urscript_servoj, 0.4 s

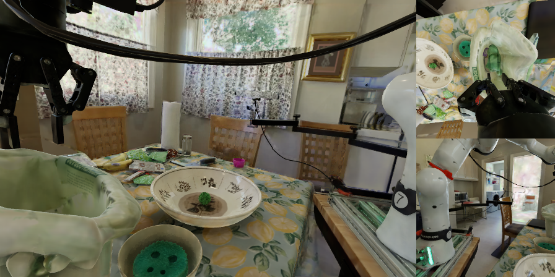R joints 36 33 -21 -78 12 110 45, 668 254 276, -1 0 -100, 51 86 0, 38. Camera 424 465 346, 14 -97 -22, -98 -16 8
servoj([0.6368, 0.5825, -0.3736, -1.3551, 0.2064, 1.9120, 0.7781])
rq_move(144)

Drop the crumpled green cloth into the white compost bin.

servoj([0.6501, 0.5450, -0.3789, -1.3852, 0.1926, 1.9082, 0.7886])
rq_move(64)
